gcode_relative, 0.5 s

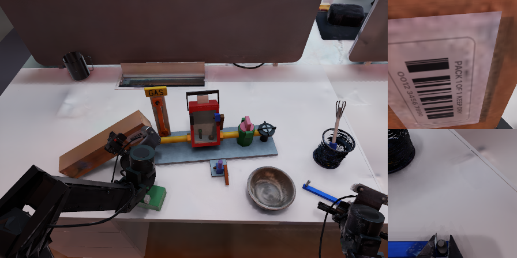R 293 -392 24, 76 -42 -50, -48 -88 0, 8. L 431 273 108, 79 58 -18, 5 -35 -94, 64. Camera 0 1 707, 63 7 -77, 6 -100 -4

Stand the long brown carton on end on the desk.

T1 G91 G1 X-59.9 Y3.5 Z61.4 A1.2 B11.6 C1.4 S0.0
T2 G91 G1 X34.1 Y89.0 Z63.8 A-25.0 B-13.7 C15.4 S51.7
